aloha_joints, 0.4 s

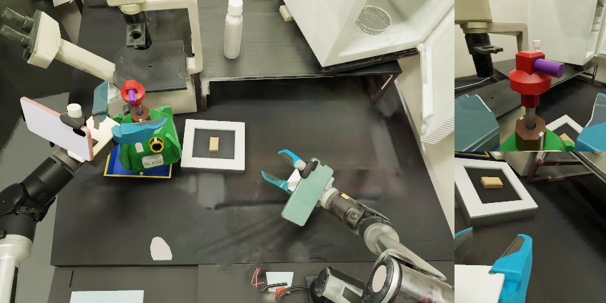R joints -29 78 -15 -81 -58 145, 330 -203 77, 78 48 -40, 62 -66 43, 56. L joints 13 72 -49 78 -51 71, 416 128 303, 76 -65 -2, -65 -76 -1, 19. Camera -2 10 846, 45 -10 -89, -12 -99 5
[0.219, 1.257, -0.853, 1.364, -0.890, 1.237, 0.14, -0.512, 1.359, -0.257, -1.420, -1.008, 2.536, 0.43]

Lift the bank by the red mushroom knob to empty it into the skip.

[0.125, 1.281, -0.846, 1.318, -0.854, 1.278, 0.09, -0.512, 1.359, -0.257, -1.420, -1.007, 2.536, 0.43]
